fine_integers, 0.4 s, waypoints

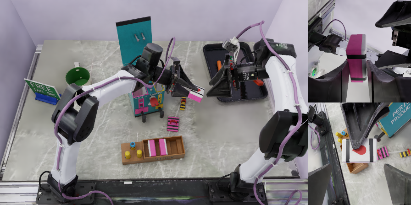R 290 -197 276, 11 92 -38, 83 -30 -48, 87. L 296 -139 241, -17 -96 -24, 40 -29 87, 26. Camera -174 22 975, 50 -3 -87, -2 -100 3
29039,-19676,27619,-18326,-8942,-7351,8743,29552,-13873,24081,18161,2542,-4526,2569

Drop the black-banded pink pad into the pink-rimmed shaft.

29953,-16963,25704,-18614,-9220,-7348,8830,29574,-13829,24198,18191,2522,-4456,0
